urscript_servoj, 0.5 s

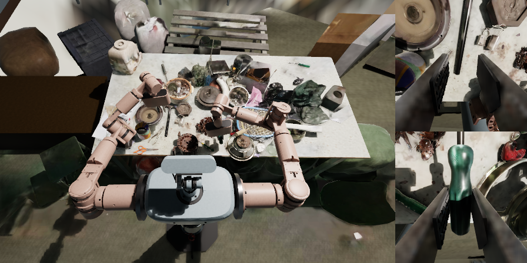R joints -10 88 5 -69 73 100 59, 430 -186 79, 4 -18 -98, 11 -98 18, 22. L joints -156 -95 140 -63 -47 104 -56, 569 179 185, 7 -10 -99, 8 -99 11, 30. Camera -154 -8 1279, 46 -3 -89, -2 -100 2
servoj([-0.1799, 1.5295, 0.0953, -1.2115, 1.2665, 1.7394, 1.0375]) # right
rq_move(188) # right
servoj([-2.7219, -1.6635, 2.4495, -1.1021, -0.8261, 1.8211, -0.9777]) # left
rq_move(162) # left

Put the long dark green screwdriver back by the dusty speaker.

servoj([-0.2335, 1.5487, 0.0813, -1.1278, 1.2423, 1.7113, 1.0379]) # right
rq_move(255) # right
rq_move(163) # left
